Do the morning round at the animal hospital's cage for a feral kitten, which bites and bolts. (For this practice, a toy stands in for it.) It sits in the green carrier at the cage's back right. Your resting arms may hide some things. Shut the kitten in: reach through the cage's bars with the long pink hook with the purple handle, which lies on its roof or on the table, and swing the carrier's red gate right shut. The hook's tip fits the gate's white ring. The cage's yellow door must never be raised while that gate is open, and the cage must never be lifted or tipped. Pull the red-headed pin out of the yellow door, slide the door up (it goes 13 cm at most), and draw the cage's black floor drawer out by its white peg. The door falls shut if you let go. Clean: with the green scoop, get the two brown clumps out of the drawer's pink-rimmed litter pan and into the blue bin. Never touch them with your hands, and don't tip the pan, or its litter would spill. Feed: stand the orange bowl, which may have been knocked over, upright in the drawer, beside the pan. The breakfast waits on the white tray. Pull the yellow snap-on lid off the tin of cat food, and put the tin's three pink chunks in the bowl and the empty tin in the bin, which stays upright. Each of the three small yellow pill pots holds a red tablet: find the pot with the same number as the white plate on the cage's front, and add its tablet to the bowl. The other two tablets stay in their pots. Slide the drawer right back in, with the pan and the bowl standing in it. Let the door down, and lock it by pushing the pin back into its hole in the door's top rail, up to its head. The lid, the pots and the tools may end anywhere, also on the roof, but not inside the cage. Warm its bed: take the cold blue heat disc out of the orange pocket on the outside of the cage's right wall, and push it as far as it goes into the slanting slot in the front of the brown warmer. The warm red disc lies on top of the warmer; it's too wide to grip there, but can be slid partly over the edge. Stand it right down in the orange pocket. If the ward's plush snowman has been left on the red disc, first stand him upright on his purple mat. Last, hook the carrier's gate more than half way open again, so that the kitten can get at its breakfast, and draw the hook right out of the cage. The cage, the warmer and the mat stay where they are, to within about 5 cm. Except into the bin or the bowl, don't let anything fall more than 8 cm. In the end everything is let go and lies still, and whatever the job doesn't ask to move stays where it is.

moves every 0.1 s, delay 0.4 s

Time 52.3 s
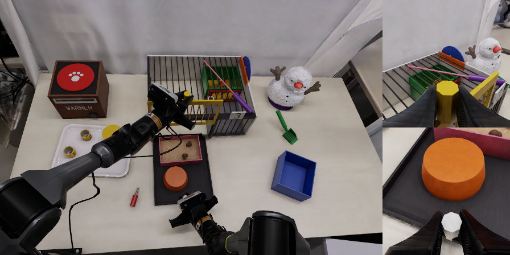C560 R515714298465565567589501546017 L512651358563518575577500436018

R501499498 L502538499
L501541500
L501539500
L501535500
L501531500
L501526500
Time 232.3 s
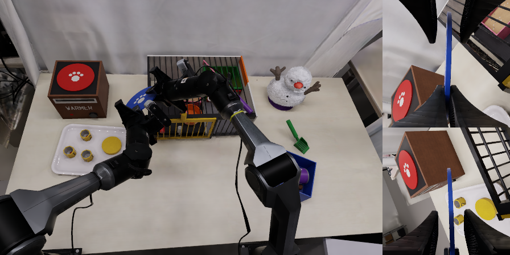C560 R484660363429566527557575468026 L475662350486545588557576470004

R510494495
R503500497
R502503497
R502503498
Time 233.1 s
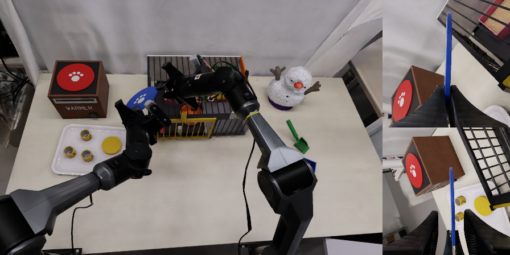C560 R492653361430565529557576468026 L475663350486545588557576469004

hold
hold
hold
L492501500499499502497
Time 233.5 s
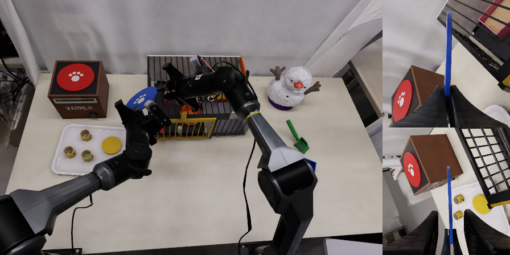C560 R493653360430565528557575467026 L475663350486546588557576469004

L483503500499498505497
L469504501497497510497
L458504502496496514497
L458502503496496514497
L457502501494496515497
L456502500493496515497
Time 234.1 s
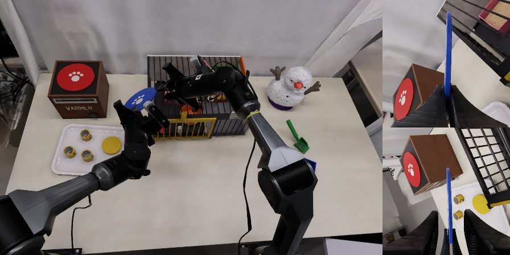C560 R493653360430565528557575467026 L472663350485546587554578469004

L459502499494497514497
L457503497493497514497
L456504496492497515497
L461503496493497514497
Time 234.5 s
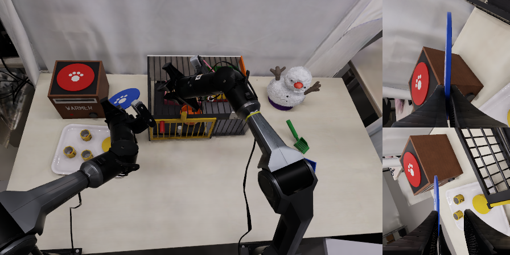C560 R493653360430565528557575467026 L461664351475547585543584467004

L460505494492497514497
L458506493491496514497
L462506493491497513497
L464507492491496512497
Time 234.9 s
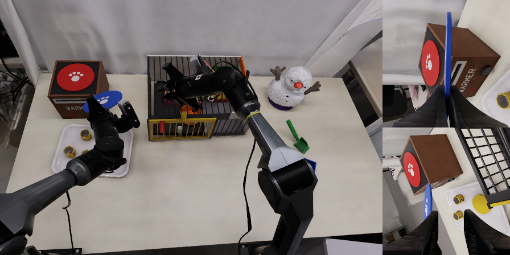C560 R493653360430565528557575467026 L445665350464548580527587460004

L467508491492496511497
L470508491492496510497
L474507492493497508497
L482507499495498505497
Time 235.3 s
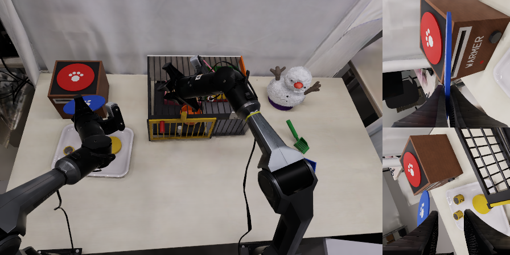C560 R493653360430565528557575467026 L433666347454549574514587452004

L488508504497498503497
L493508507
L496509508
L497508509
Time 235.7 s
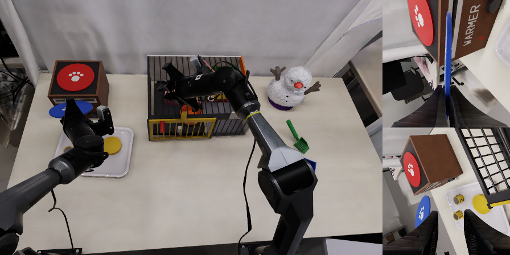C560 R493653360430565528557575467026 L424668345447549569507583445004

L498507510500500500497
L499507511
L499506509
L500505507
